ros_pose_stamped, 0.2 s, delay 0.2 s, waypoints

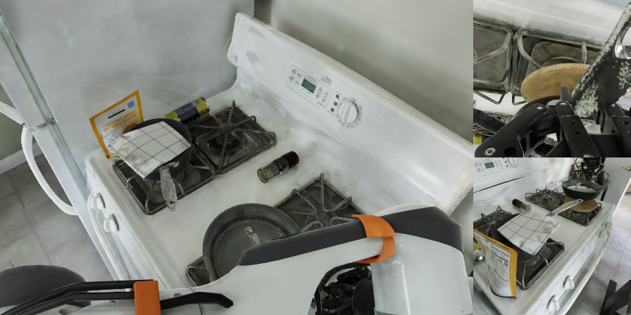R 568 -205 129, -11 60 -79, -98 -19 -1, 25. Camera 288 -301 791, 44 51 -74, 76 -65 0
pose: {position: {x: 0.5676, y: -0.2047, z: 0.1291}, orientation: {x: -0.732, y: 0.599, z: 0.247, w: 0.210}}
gripper: {position: 0.0252}

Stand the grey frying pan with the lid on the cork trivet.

pose: {position: {x: 0.5624, y: -0.2103, z: 0.1168}, orientation: {x: -0.727, y: 0.602, z: 0.256, w: 0.210}}
gripper: {position: 0.0004}
